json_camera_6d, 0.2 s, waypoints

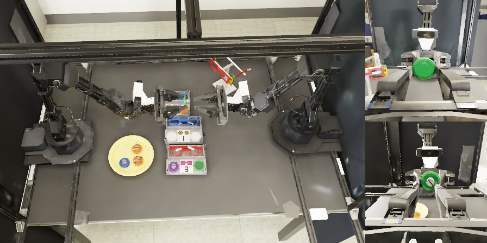R 53 -66 1142, -96 -9 -25, -5 -86 51, 28. L 3 -71 1142, 97 -17 -18, 5 85 -53, 40. Camera 1175, 0 -52 -86
{"right": {"position": [0.053, -0.066, 1.142], "rotation": [0.258, -0.506, -0.823, -0.050, -0.857, 0.512], "gripper": 0.028}, "left": {"position": [0.003, -0.071, 1.142], "rotation": [-0.238, -0.502, -0.832, 0.049, 0.849, -0.526], "gripper": 0.040}}

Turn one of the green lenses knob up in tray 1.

{"right": {"position": [0.043, -0.069, 1.143], "rotation": [0.256, -0.509, -0.822, -0.046, -0.855, 0.516], "gripper": 0.028}, "left": {"position": [0.003, -0.071, 1.142], "rotation": [-0.238, -0.501, -0.832, 0.050, 0.849, -0.526], "gripper": 0.000}}
